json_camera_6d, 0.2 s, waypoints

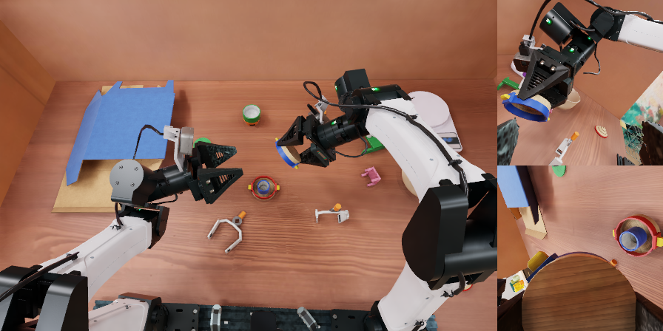R 100 -34 644, -73 30 61, 67 50 55, 70. L -31 -8 537, 96 -29 1, 16 50 -85, 88. Camera 752, -4 -44 -90
{"right": {"position": [0.100, -0.034, 0.644], "rotation": [0.135, -0.812, 0.568, 0.668, 0.498, 0.553], "gripper": 0.070}, "left": {"position": [-0.031, -0.008, 0.537], "rotation": [-0.243, -0.815, -0.526, 0.163, 0.500, -0.851], "gripper": 0.088}}

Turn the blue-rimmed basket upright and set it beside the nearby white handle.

{"right": {"position": [0.064, -0.033, 0.582], "rotation": [0.172, -0.658, 0.733, 0.404, 0.726, 0.556], "gripper": 0.059}, "left": {"position": [-0.026, -0.009, 0.541], "rotation": [-0.247, -0.822, -0.514, 0.163, 0.487, -0.858], "gripper": 0.090}}
